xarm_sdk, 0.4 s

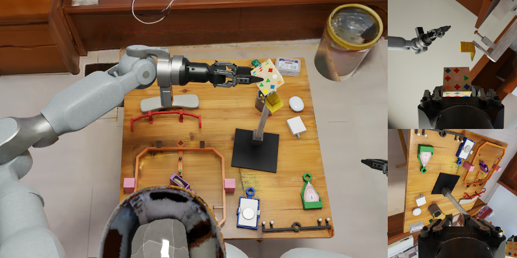R 329 -471 320, 47 64 -62, -31 77 56, 20. L 500 -187 451, -8 -100 1, 77 -7 -63, 56. Camera -64 -32 1318, 44 0 -90, 0 -100 0
right.set_servo_cartesian([328.9, -471.3, 319.8, 137.8, 33.9, 175.4])
right.set_gripper_position(164)
left.set_servo_cartesian([500.1, -187.4, 451.4, -89.0, 51.0, 176.4])
left.set_gripper_position(467)

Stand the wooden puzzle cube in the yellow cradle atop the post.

right.set_servo_cartesian([329.0, -471.3, 319.8, 137.9, 33.9, 175.4])
right.set_gripper_position(163)
left.set_servo_cartesian([484.4, -202.3, 437.6, -85.2, 53.1, 178.2])
left.set_gripper_position(129)
